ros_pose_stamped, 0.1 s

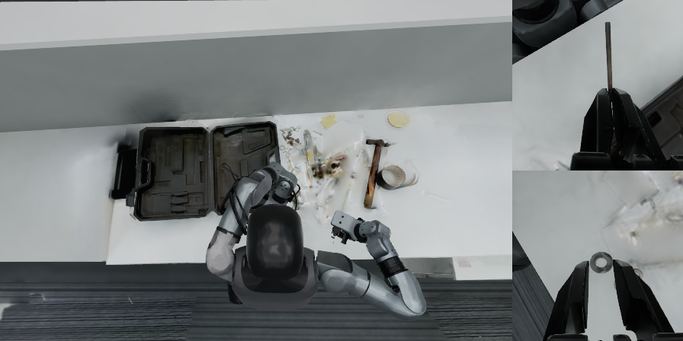R 122 -222 70, 13 41 -90, 89 -45 -7, 20. L 147 18 86, -54 33 -77, 52 85 0, 3. Camera -2 44 1022, 33 2 -94, 3 -100 -1
right_pose: {position: {x: 0.1222, y: -0.2219, z: 0.0703}, orientation: {x: -0.834, y: -0.507, z: -0.167, w: 0.143}}
right_gripper: {position: 0.0202}
left_pose: {position: {x: 0.1472, y: 0.0178, z: 0.0865}, orientation: {x: -0.255, y: -0.906, z: -0.093, w: 0.325}}
left_gripper: {position: 0.0035}

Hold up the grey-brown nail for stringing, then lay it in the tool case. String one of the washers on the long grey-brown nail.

right_pose: {position: {x: 0.1250, y: -0.2159, z: 0.0848}, orientation: {x: -0.833, y: -0.488, z: -0.193, w: 0.176}}
right_gripper: {position: 0.0086}
left_pose: {position: {x: 0.1580, y: -0.0058, z: 0.0965}, orientation: {x: -0.084, y: -0.921, z: -0.034, w: 0.380}}
left_gripper: {position: 0.0000}
